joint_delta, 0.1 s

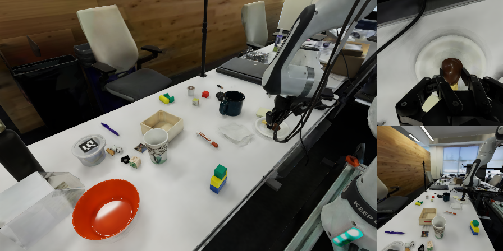R joints -39 27 3 -144 13 176 -39, 370 -285 28, 8 -2 -100, 17 99 -1, 41. Camera 86 433 572, 61 -49 -63, -64 -77 -1

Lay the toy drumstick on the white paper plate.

R491495507500509496485461
